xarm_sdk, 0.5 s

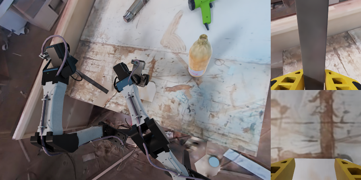R 382 168 68, 51 8 -86, 12 -99 -2, 48. L 264 495 298, 12 85 -52, 98 -18 -6, 22. Camera 206 -146 833, 11 38 -92, 40 -86 -31
right.set_servo_cartesian([382.4, 168.0, 67.8, -178.9, -30.9, 6.5])
right.set_gripper_position(431)
left.set_servo_cartesian([264.0, 495.2, 297.6, -173.3, -58.7, 73.9])
left.set_gripper_position(198)

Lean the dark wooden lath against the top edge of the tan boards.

right.set_servo_cartesian([382.7, 167.6, 67.6, -179.1, -30.9, 6.6])
right.set_gripper_position(432)
left.set_servo_cartesian([261.7, 561.7, 315.7, -169.3, -65.7, 76.7])
left.set_gripper_position(0)
